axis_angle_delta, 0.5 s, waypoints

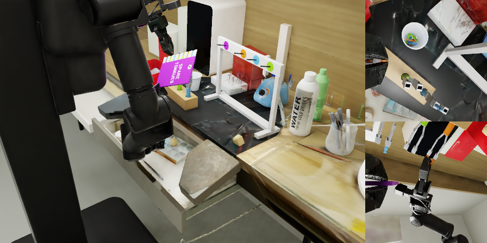R 262 -9 150, 54 62 57, -79 13 60, 7. L 430 159 194, 22 -33 -92, -82 -57 1, 4. Camera -380 -1075 737, 49 70 -52, 81 -58 -1

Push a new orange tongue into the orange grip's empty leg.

right position: 0.0 0.0 0.0; rotation: 0.94 -0.31 0.10 0.1; gripper: 0.0
left position: -0.2 0.1 -0.3; rotation: 0.42 0.68 -0.61 0.7; gripper: 1.6
